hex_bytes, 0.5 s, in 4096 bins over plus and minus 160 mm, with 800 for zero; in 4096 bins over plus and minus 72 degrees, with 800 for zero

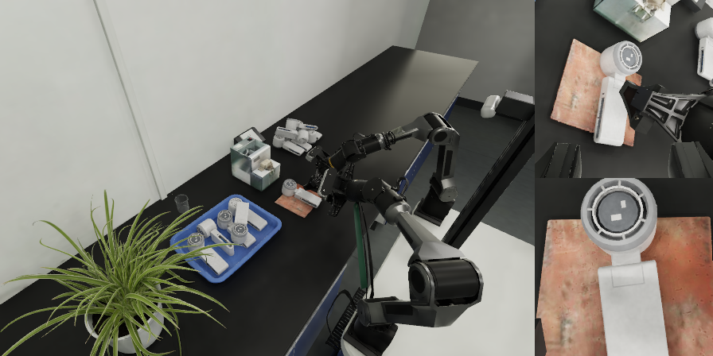R 173 732 856, -50 82 28, 54 4 84, 69. L 188 609 680, -38 57 72, 36 -63 69, 40. Camera 842, 0 64 77, 100 0 0

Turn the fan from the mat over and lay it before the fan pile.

7BE81BA5F7F478177D46280080080080080080099A
